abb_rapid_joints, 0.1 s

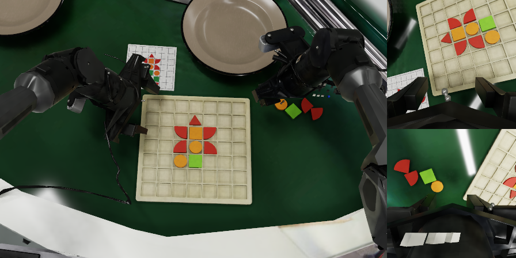R joints 13 117 -87 11 60 -20, 400 -160 72, 6 16 -99, -49 86 11, 49. L joints -19 106 -63 -37 41 -73, 338 91 60, 17 -45 -88, -96 13 -25, 70. Camera -7 -1 865, 37 0 -93, 12 -99 5
T_ROB_R: MoveAbsJ [13.3,117.2,-86.8,11.2,60.2,-19.9], vmax, fine, tool0;
T_ROB_R: g_MoveTo 49.3;
T_ROB_L: MoveAbsJ [-19.0,106.4,-63.2,-36.7,40.8,-72.6], vmax, fine, tool0;
T_ROB_L: g_MoveTo 69.8;

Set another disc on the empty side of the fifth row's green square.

T_ROB_R: MoveAbsJ [14.3,116.5,-88.5,6.4,59.9,-28.8], vmax, fine, tool0;
T_ROB_R: g_MoveTo 42.5;
T_ROB_L: MoveAbsJ [-15.7,108.8,-64.1,-42.0,44.9,-77.8], vmax, fine, tool0;
T_ROB_L: g_MoveTo 75.9;
